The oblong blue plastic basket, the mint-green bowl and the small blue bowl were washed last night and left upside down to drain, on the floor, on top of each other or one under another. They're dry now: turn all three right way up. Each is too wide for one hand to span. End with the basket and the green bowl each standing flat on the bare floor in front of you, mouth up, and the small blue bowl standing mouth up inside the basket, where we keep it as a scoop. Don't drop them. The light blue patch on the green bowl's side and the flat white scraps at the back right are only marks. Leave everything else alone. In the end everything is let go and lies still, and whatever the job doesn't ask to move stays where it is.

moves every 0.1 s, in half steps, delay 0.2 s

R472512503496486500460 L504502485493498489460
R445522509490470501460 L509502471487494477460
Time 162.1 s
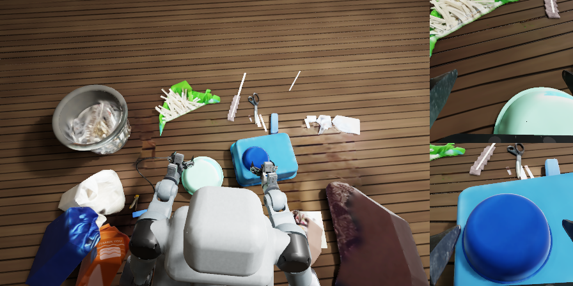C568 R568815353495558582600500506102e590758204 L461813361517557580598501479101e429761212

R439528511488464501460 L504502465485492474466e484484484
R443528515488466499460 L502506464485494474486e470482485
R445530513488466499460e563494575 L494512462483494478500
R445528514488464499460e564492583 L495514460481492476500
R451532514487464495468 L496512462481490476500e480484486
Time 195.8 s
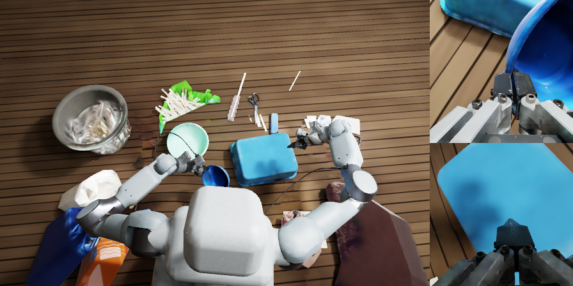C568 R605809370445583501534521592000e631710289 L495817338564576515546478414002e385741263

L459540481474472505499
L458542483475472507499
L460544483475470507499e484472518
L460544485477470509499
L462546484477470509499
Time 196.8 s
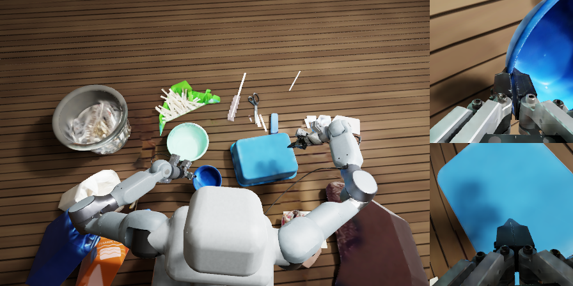C568 R605809370445583501534521592000e631710289 L476836332548587510584457468002e381734265

L472550487481470506499e500496520
L475546489485476508499
L481540492489480505499
L491532491492484503499
L487528493493486505499e500496516
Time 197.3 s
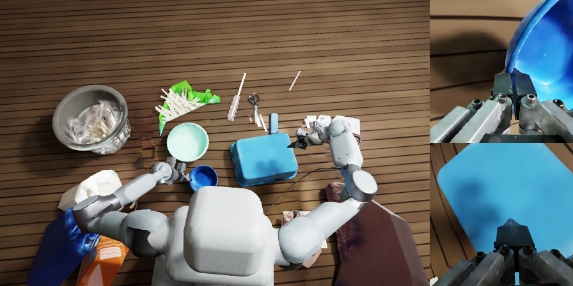C568 R605809370445583501534521592000e631710289 L469848329541591508591459499002e382736267

L493522495494488503499e499492522
L492518497496492502499
L491518495494492503499
L494518497496492502499
L496518496496492502499
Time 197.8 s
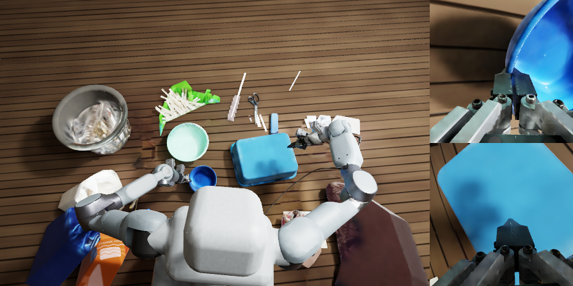C568 R605809370445583501534521592000e631710289 L468853328538592507592462511002e383736269

L493516493496494502499e499496512
L496510496e497492512
L496504498
hold
hold
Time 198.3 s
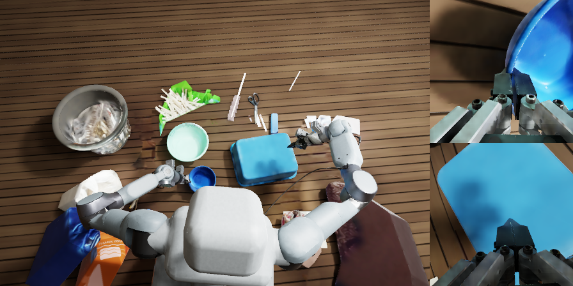C568 R605809370445583501534521592000e631710289 L467856328536593507592464516002e384737270

hold
L500518498
L500530498
L500534498
L498528498
L498524496
L498520496e504500514
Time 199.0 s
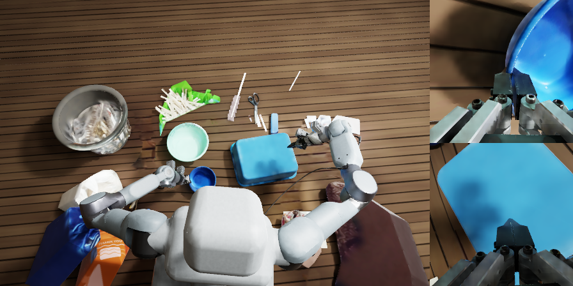C568 R605809370445583501534521592000e631710289 L467861328536593507592463516002e386739271

L500518496e504498516
L498516498
L498516500
L500514500
L498510498
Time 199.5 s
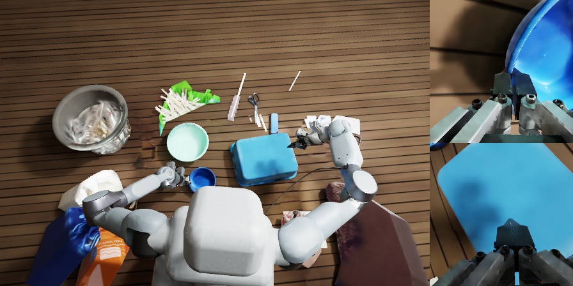C568 R605809370445583501534521592000e631710289 L467865328536593507592463516002e387740273

L498508496
L497506494
L497506494
L495506495
L495506495
L497506494
L497506494
L497506494
L497504494
L497504494
L497504494
L497504494
L497504494498500500531
L497504494498500500531
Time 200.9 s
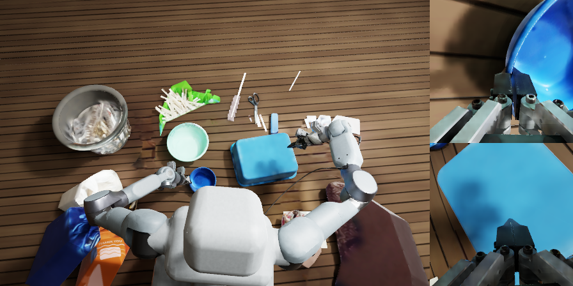C568 R605809370445583501534521592000e631710289 L467866329537593507591463516002e388740273

L498502496500500500524
L500500500500500500507
hold
hold
hold
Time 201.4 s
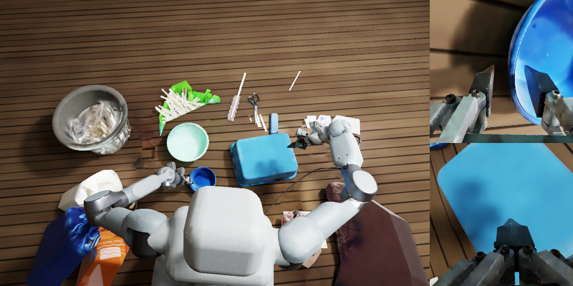C568 R605809370445583501534521592000e631710289 L466867328536593507592463517032e387740273

L494480501
L486462500
L482444500
L486436498
L492440499
L494450499
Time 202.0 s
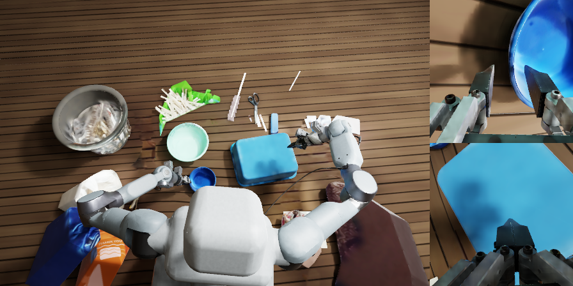C568 R605809370445583501534521592000e631710289 L463859327536593506592464517032e383735272

L498446500
L498438502
L500434504
L500434502
L500460502
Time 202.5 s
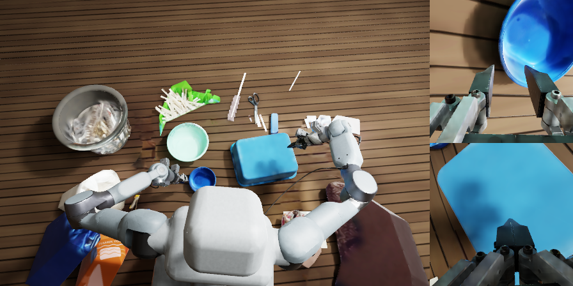C568 R605809370445583501534521592000e631710289 L461845326536593506592464517032e378727270

L502484504e495486505
hold
hold
hold
hold
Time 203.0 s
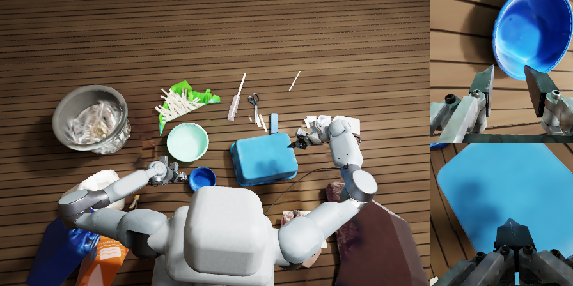C568 R605809370445583501534521592000e631710289 L461838327536593507592464517032e376722270

R513510505498512498500 L528500513501496494468
R523522507498524498500 L555500526503492488468
R527524503498524498500 L557500525500492486479
R528526501496524500500 L552500528501490488500
R523524507498526500500 L557500536503490488500
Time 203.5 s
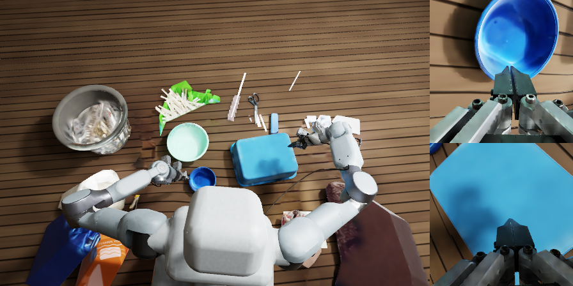C568 R608812372446584506543521587000e631711287 L468838329541591508589458519001e378725271

R525526505498524498500 L556498528503492488500
R525524503496524500500 L552500530503490490500
R525526505496526500500 L558502531503490488500
R527524503498522498500 L557502525503492488500
R527524503498524498500 L551502526503492490500
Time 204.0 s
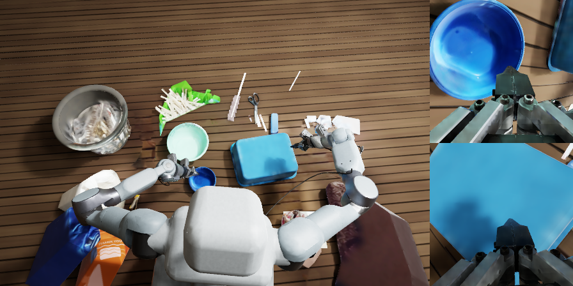C568 R614817374448584516562523575000e633713284 L483838337550586514582448526000e383733274

R527526507498528500500 L558502529503490488500
R522524501498522500500 L553502526503492488500
R526524501496522500500 L551504524501492488500
R531526506496528500500 L556504530503490488500
R527524505498524500500 L553502526503492490500e534538498
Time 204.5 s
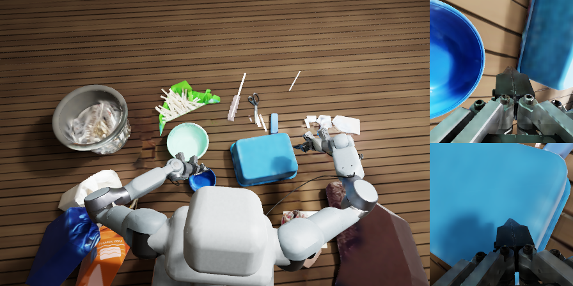C568 R620823376453585526576524560000e633716281 L498837343558579520573439530000e389741276

R523524503498522500500 L551504524503492490500e536538496
R529526505496528500500 L558504529503490488500
R527526503496524500500 L553504524503492488500
R523526503498522500500 L551504526503492490500
R523524507498524500500 L550506528503490490500
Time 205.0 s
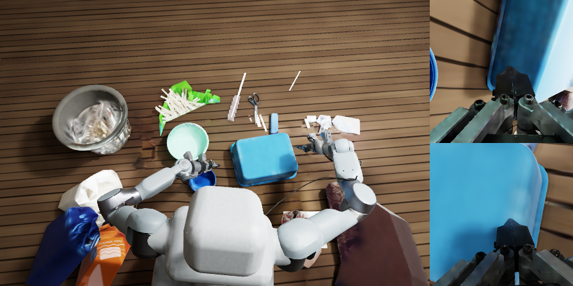C568 R627829378460585534588526540000e633719279 L513837350565571527563430533000e398750276

R522524501496522500500 L551502524503492490500
R512514501498514500500 L524504513502496496500
R510512501500510500500 L520504512502496496500
R510512501500512500500 L524502515501496494500e524518495
R512512501498512500500 L527502511501496494500
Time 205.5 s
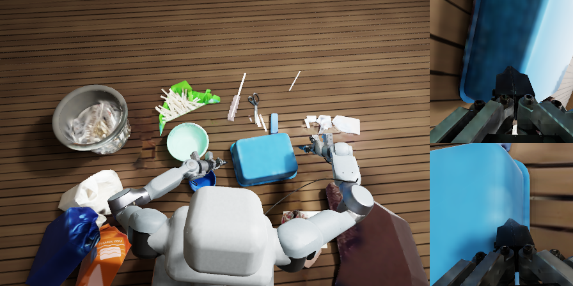C568 R632834380466586539593526524000e632722278 L523837356568565532555424535000e406756277

R506510499498508500500 L519504510
R506508501498506500500 L513506509500498498500
R506508499498506500500 L513502509502498498500
R506508501500506500500 L511502509
R506508499500506500500 L515500506500498498500
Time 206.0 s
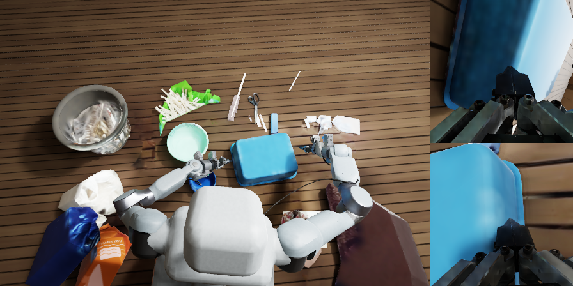C568 R634836381469586541595526516000e632723277 L529837358570562535551422536000e410759277

R506508497498506500500e501492506 L513502509500498496500
R504504500e501490508 L509500507
R506502499 L500502504
hold
hold
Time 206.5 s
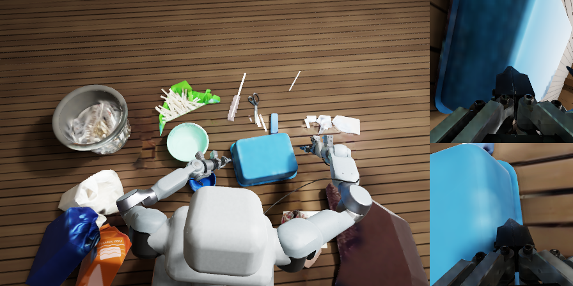C568 R635837381471586542596527512000e631723278 L532838359571561536549421536000e413761278

hold
R498530500 L504530502
R496560500 L506560501
R495558493 L500560496
R503554490 L500560498
R503558494 L506562501
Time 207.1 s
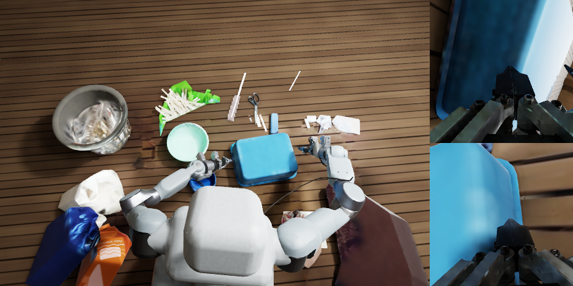C568 R633844382470586542595527513000e628727281 L533844360572560536548420536000e416762278

R482554488 L518554500
R478534486 L521538504e540516501
R477514489 L529516507e536514500
R465504492 L531508506
R473502493 L516508502
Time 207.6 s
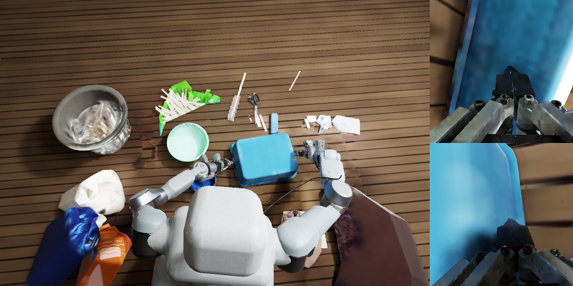C568 R631855380472586542596526512000e622733285 L537854361571560536549421536000e424765279

R481500494 L508502501
R468502486497500508500 L496498496502502500500
R457502475494500515500 L483496494502506498500
R442502467492500519500 L467496490502510496500
R437502461490500521500 L458496489502512496500
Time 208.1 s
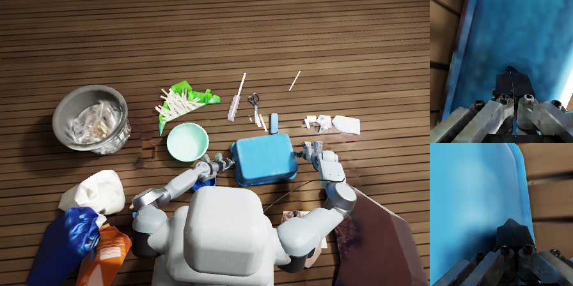C568 R628855378471586541596527510000e624732281 L538856362571561536549421536000e426766280

R434502455491500523500 L457498491502512498500
R434502455489500523500 L459498491502512498500
R439502459490500521500 L467496492502512498500
R442500469494500519500 L473498493502510498500
R448500472494500517500 L481496494500508498500
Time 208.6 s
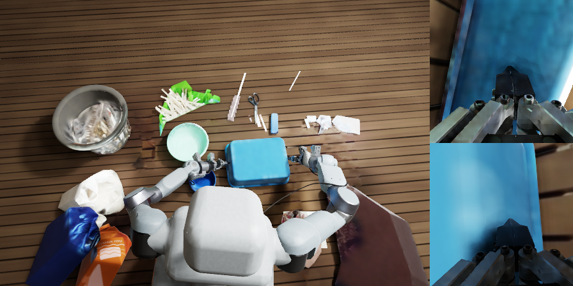C568 R616855369458584535590543505000e626732277 L526856360575559530551419530000e419762280

R460500483495500513500 L493496493500506498500
R462498484497500510500 L497494494
R462498484497498510500 L499494492500506496500
R462498484497498510500e501496506 L499494490500506496500
R462498488497498510500e501494508 L501496494
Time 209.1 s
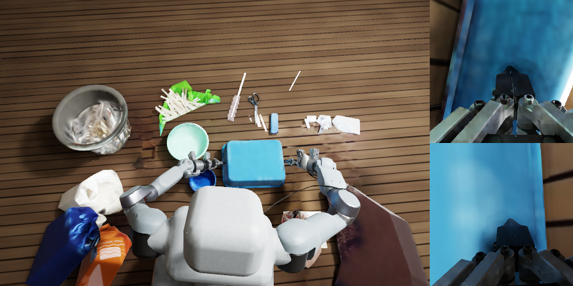C568 R611855364452581533586550502000e627733275 L520856359577558526552419528000e415760282

R466498488497498508500 L503494492502506498500e492488517
R464498488497498510500 L503494492502506498500e490486521
R462498486497498510500 L501494492
R467498492499498508500 L507494491
R471498495499498506500 L511494493
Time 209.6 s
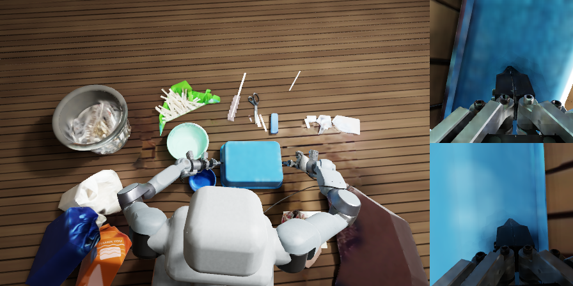C568 R608855361448579532584554500000e628732275 L517856359578558525552419525000e413758284

R475498497499498506500 L515494492
R475498497499498506500 L515494492
R475498497 L515494492
R476498499 L515494492
R476498499 L513494492
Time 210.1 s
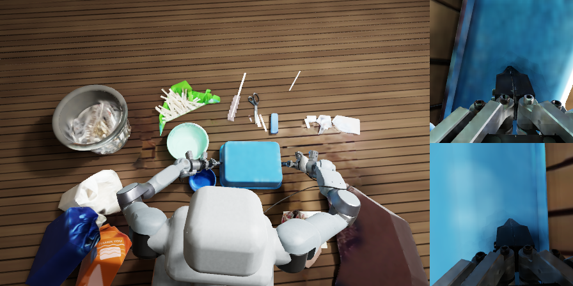C568 R607855360447579532583556500000e628732275 L516856359578558525553419525000e412757284

R476498499 L513494492
R476498499 L513494492
R476498499 L513494492
R476498499 L513494492
R476498499 L513494492
R476498499 L513494492
R476498499 L513494492
R476476499501506512500 L513472492499496492500
R476454499502514520500 L513450492500488486500
R474436503509510521500 L514428502510490485500
R471430509514502518500 L510418513516496486500
R460428521521494512500 L500416530525502487500
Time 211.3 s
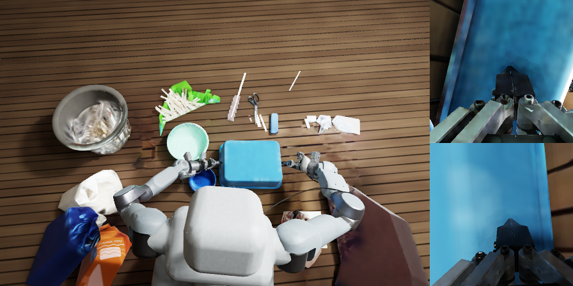C568 R606850361444575536579561496000e630730271 L515851359578555530548417527000e409757281

R455430525529488507500 L494420537529508491500
R451438526530484502500 L491434539530512496500
R452448522528484501500 L491438545532512496500
R452454524528484499500 L491448543530514496500
R448458522528484497500 L488460538528514499500
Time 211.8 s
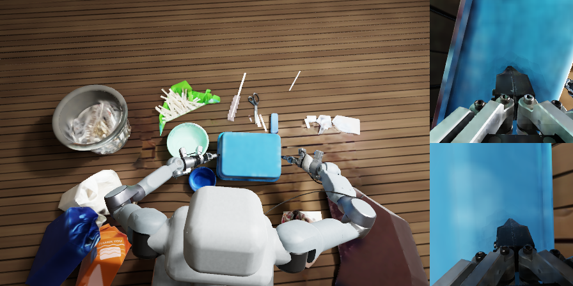C568 R601835366439564548577563514000e635725265 L511835368582542538544410505000e403752281

R450464520526486497500 L490468535526512501500
R455472515520488498500 L495474529522510499500
R461480511516488498500 L500480520518510498500
R469484508510492501500 L507486509510508499500
R471486509508494501500 L509488507508506499500
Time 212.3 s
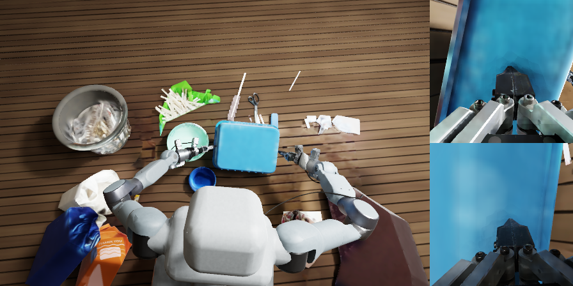C568 R596827372438557554578552534000e636724264 L505827379585534539544412480000e402749286

R471486509510492501500 L509488507510506499500
R469486510510492501500 L507488509510506497500
R471486509510494501500 L509488507510506497500
R473486509510494501500 L509488507508506499500
R471488507508494501500 L509488507508506499500
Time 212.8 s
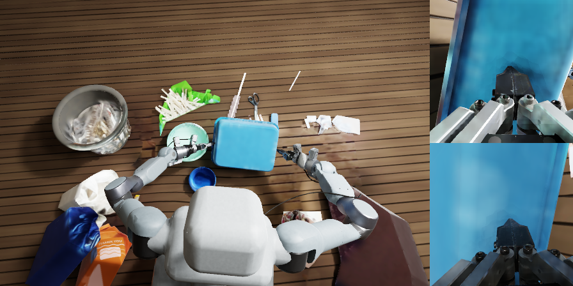C568 R594826374438554556578547541000e636724264 L504826382587532538544415471000e403749288

R472492505506494501500 L511488505508506497500e510506503
R476494503504496502500 L514492498e508508499
R478494503 L516492496
R480494500 L517492492
R480494498 L517492492
